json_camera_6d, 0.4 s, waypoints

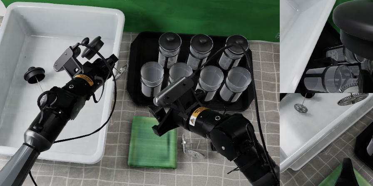R 49 25 770, -54 -23 81, 74 -58 33, 46. L -83 -76 852, 35 -44 83, 66 -51 -55, 4. Camera 1014, 0 -42 -91
{"right": {"position": [0.049, 0.025, 0.770], "rotation": [-0.396, -0.777, -0.489, 0.743, -0.584, 0.327], "gripper": 0.046}, "left": {"position": [-0.083, -0.076, 0.852], "rotation": [-0.663, -0.740, -0.116, 0.665, -0.509, -0.547], "gripper": 0.004}}

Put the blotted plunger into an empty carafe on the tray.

{"right": {"position": [0.029, 0.083, 0.725], "rotation": [-0.497, -0.715, -0.492, 0.604, -0.692, 0.396], "gripper": 0.047}, "left": {"position": [-0.036, -0.027, 0.849], "rotation": [-0.434, -0.845, -0.312, 0.756, -0.154, -0.636], "gripper": 0.000}}
